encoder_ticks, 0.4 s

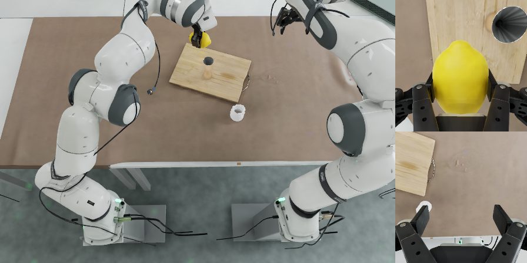R joints 14 -2 -8 -96 -1 93 9, 540 -346 323, -3 -1 -100, -3 -100 1, 88. L joints -33 37 -7 -63 5 106 74, 640 -10 171, 9 -4 -100, -93 34 -10, 59. Camera -194 20 1148, 39 -1 -92, -2 -100 1
2208,2026,1956,953,2039,3105,2149,88,1676,2475,1967,1327,2109,3259,2886,59

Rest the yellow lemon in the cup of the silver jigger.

2208,2026,1956,953,2039,3105,2149,88,1649,2386,1951,1220,2110,3273,2840,19
